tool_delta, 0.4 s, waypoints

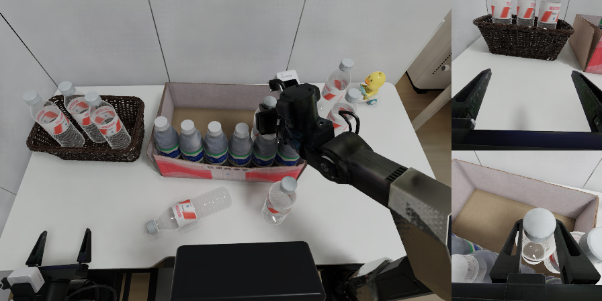R 103 494 404, -25 47 85, 96 1 28, 32. L -350 595 126, -5 2 100, 100 -6 5, 92. Camera 708, 0 87 49, 100 0 0

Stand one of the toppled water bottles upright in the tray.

R501502500499499500510
